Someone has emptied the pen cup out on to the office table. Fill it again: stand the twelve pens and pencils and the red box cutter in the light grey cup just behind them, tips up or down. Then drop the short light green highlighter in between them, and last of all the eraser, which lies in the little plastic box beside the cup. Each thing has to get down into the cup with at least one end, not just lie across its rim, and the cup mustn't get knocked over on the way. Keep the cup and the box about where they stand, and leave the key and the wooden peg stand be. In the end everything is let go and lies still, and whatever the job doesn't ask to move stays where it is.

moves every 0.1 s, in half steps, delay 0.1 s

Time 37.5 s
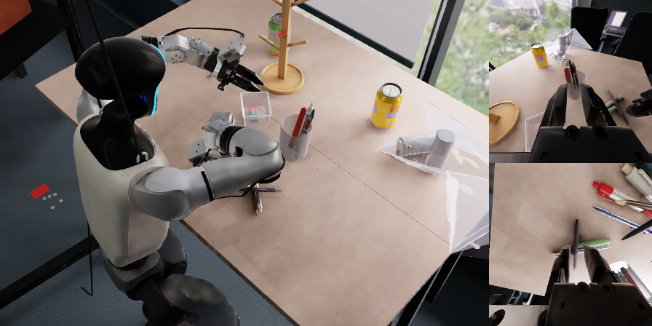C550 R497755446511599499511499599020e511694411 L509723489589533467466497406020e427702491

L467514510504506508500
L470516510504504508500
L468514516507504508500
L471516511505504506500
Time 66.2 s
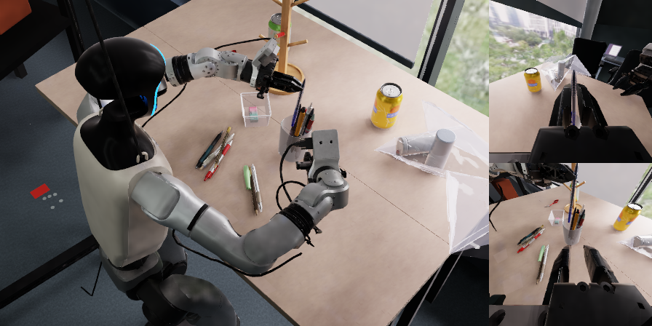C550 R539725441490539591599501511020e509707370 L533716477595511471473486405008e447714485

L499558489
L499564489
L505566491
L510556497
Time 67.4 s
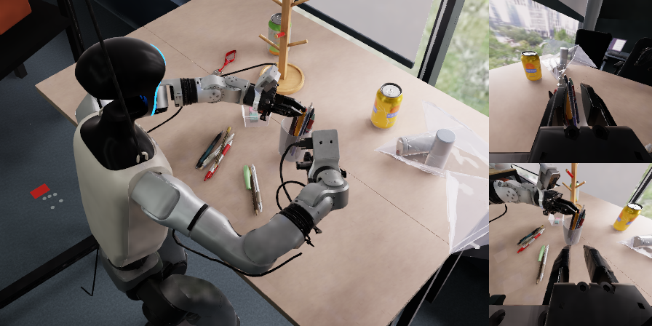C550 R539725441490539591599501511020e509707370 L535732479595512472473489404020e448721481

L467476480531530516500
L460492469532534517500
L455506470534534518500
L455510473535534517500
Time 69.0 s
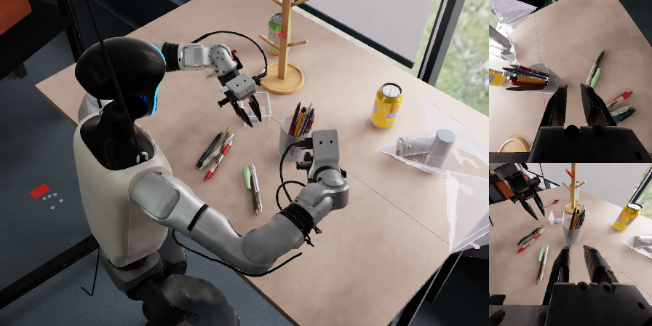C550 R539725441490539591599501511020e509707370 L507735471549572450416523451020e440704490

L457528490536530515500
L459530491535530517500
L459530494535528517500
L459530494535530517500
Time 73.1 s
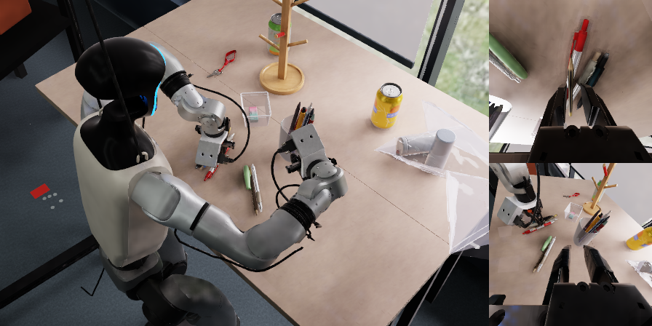C550 R530728444470546584588480542020e511709373 L485761471503599515403499524019e450701486

R460520512494460475500 L499504504500500500488
R460520512494460475500 L499504504500500500491
R461522511495460474500 L498488503500500500491
R460522509495460474500 L498472503500498500494
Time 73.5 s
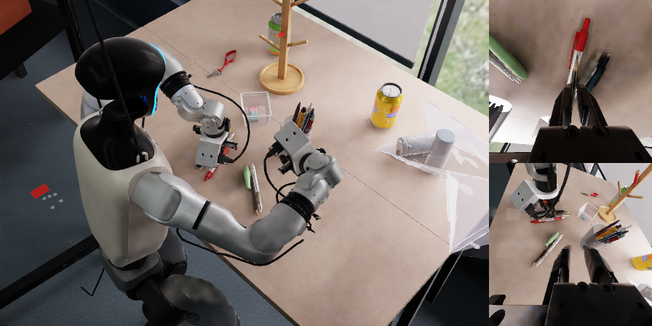C550 R524731446460554574572469562020e512710377 L486762471503599515403500524007e450700487

R460522509494460475500 L500454503496494499495
R460520512494460475500 L502446501488490496495
R460520512494460475500 L502446501479480491495
R460522512494460475500 L503444500471476488495
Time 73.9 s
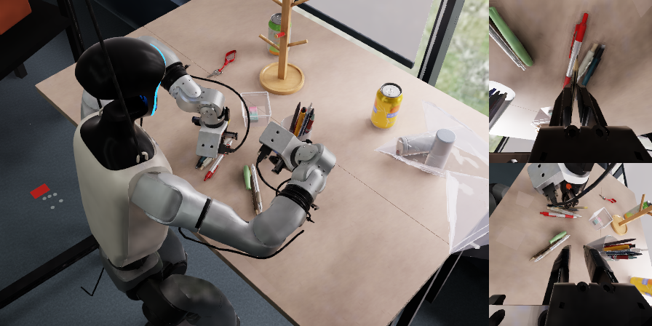C550 R517733448453562563551461577020e513710381 L486755473505599512402502519007e447697488

R460522509494460475500 L510442500468472486495
R460522509495460474500e508486526 L512442501467472487495
R460520509495460474500e508482526 L516444502465472486495
R460524509494460475500 L518446509467470484495
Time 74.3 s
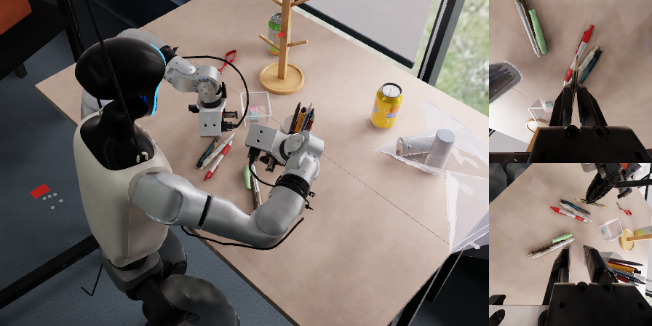C550 R511736450451572550525457587020e513709385 L486745474511599497401511501007e440694490

R458524508493460477500 L520446510467468484495
R459524511494458475500 L521446511467468484495
R461522511495460474500 L523446513467468484495
R461522511495460474500e503482535 L525448514467470484495
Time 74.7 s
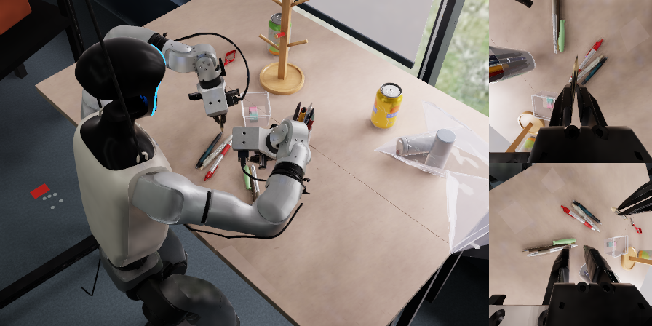C550 R504740452453580537498457590020e514708391 L488737477522596482404518480007e435693491

R463520509495460474500e502476537 L528448516465470483495
R461522508494460475500 L528448519465468483495
R460526507493460477500 L530446520465468483495
R461524508492460474500 L530446520467468484495
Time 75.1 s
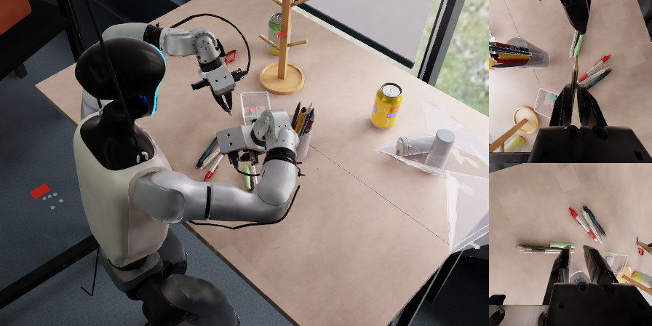C550 R498742454459588525471461588020e514705397 L492730480534589470411520460007e433692491

R465522509492460474500 L531448522467468484495
R465522509494460472500e492478547 L530450523465466483495
R467522510494460472500e489474547 L531450522465468483495
R467526507494462472500 L533450523465468483495
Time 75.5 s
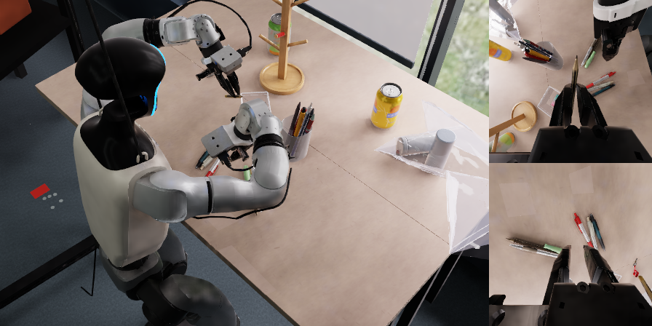C550 R492745456469594514446470579020e513704404 L497723484548579462422518440007e433692491

R465528506493462477500 L534450524465468483495
R468524508494462475500 L533450526465468483495
R481516505496474482500 L521464516477478487495
R486516505496478482500e486478532 L519468515479480489495
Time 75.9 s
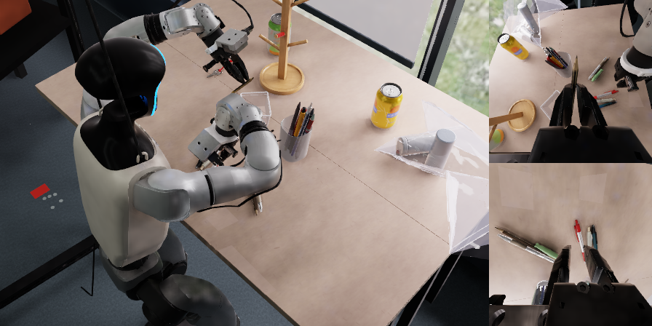C550 R485749457479598505426481564020e510702412 L502716487561568459436512424007e434693491

R486514505496478482500e484474531 L520468513480482490495
R484518505495476481500 L521468516479480489495
R487516500496486489500 L513476510485488491495
R493512502497488490500 L512474507487490490495
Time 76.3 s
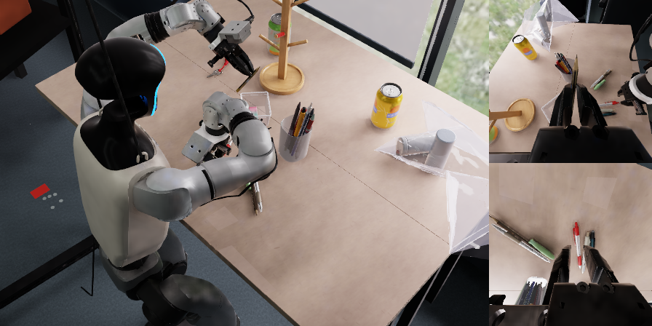C550 R482751457488599502417489554020e507699416 L505713490569561460445507417007e435693491

R495510504497488490500 L512480507488490493495
R495512504499486489500 L512480507486490495495
R496512505499488489500e487484517 L511478509488490493495
R496512505499488489500e485484519 L511476509486490492495
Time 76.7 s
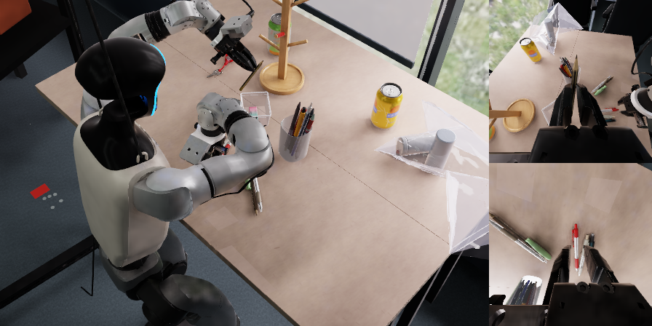C550 R481753458492600500413493549020e506699419 L507711491572557461450503413007e436693491

R493512502497488490500 L512474507487490490495
R496512499498492493500 L510480503490494493495
R500506500499494494500 L506484499494498495495
L501488498
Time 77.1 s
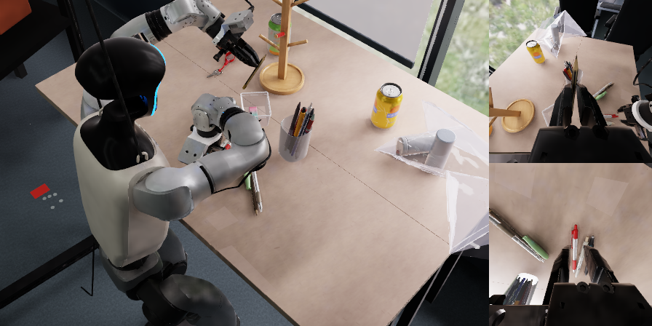C550 R480755458496600499410497544020e504698421 L508709492576553462455500411007e437693491

L501488498
L502486497
L502486497
L501490496
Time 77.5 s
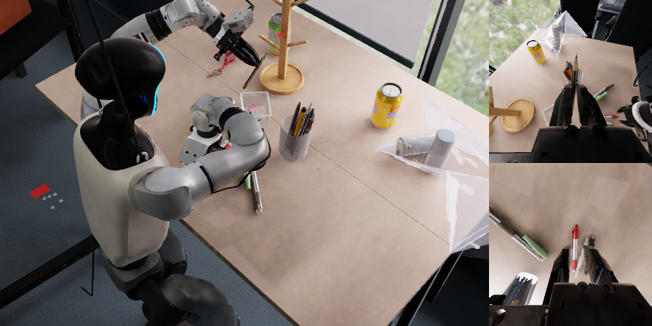C550 R480755458497600499410498543020e504698421 L508709493576552462456499410007e437693491

L500494497
hold
hold
hold
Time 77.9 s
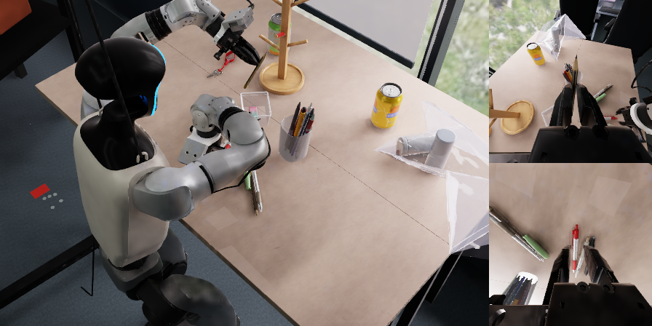C550 R480755458498600499409498542020e504697421 L508708492577551461455499411007e437693491

L520498490495494494495
L540496478490490490495
L559498462484486485495
L567500456479484484495
L551498466483488487495
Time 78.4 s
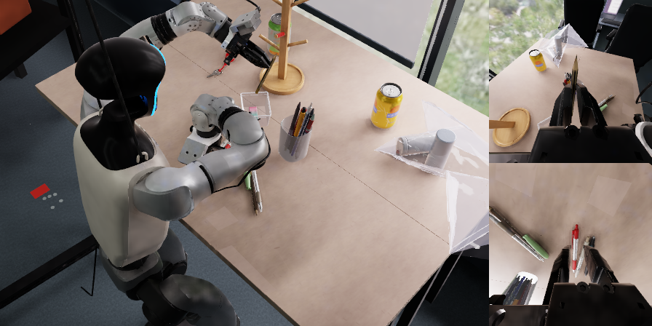C550 R480755458498600499409498542020e504698421 L516707488582543463461496408007e440696490

R500516500 L551496466484486485495
R503534500 L558496464482484484495
R503534500 L549498462484488485495
R504532498 L542502472487490487495
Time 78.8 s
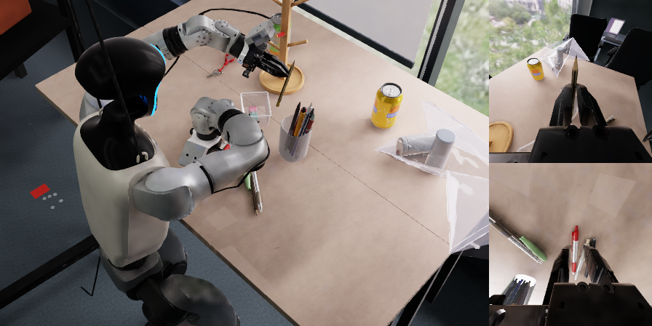C550 R480758458498600500409498542020e504699421 L526708481588532466468489406007e446701488

R501532498 L540514478490488487495
R500534497 L532536474492494491507
R501530498 L519550489496496495500
R501522498 L506566492
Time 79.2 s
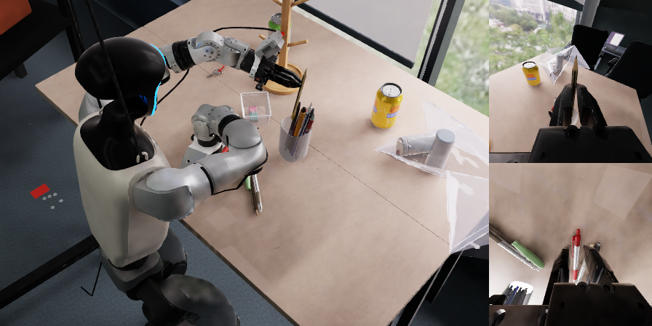C550 R480763458498600500409498542020e503702422 L532712477592524469472484405007e449707486

R501518498 L500580490
R500512497 L497566490
R498508496 L498560486
R498504496 L498566486
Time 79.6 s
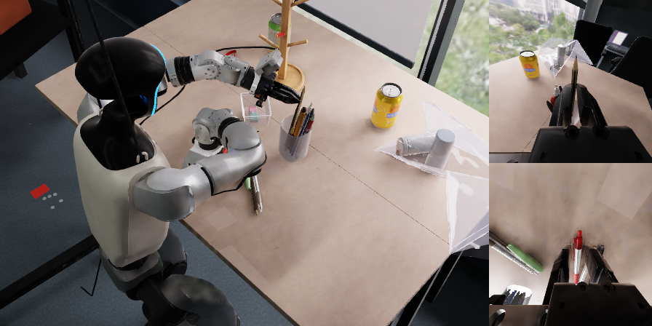C550 R481765459498600500410499543020e502704422 L532724477592524470474483405007e448714485

R498504496499498502486 L501570488
R498504496499498502486 L505562494
R498488496499500502487 L508542493
R498472496499500502491 L506532495
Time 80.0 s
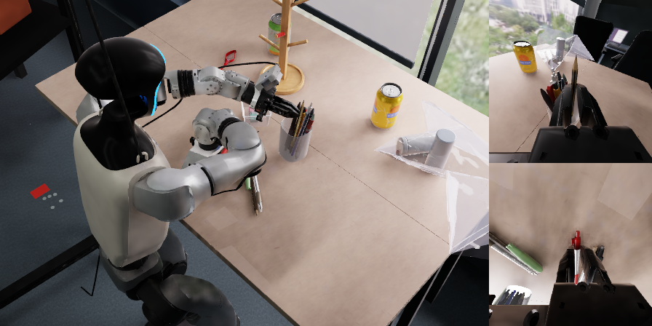C550 R481765459498600500409498542009e503703422 L533734476592523470473484405007e448718482

R502456497499508504492 L502520494504502501514
R500448497501514511492 L500514493503502502510
R504448495501526518492 L500494493502502501505
R504448498503534522492 L502482494
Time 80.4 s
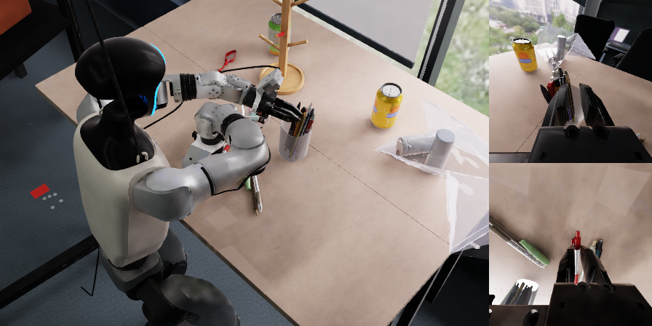C550 R482759458496600500412497547009e505700420 L533736476593523470473485405017e448719482

R507450500503538525492 L483460502508506503500
R510452500504536524492 L465442509509508505500
R507462500504526518492 L464452505509508505500e473480522
R507464500504526518492 L455468503506510505500e465488519
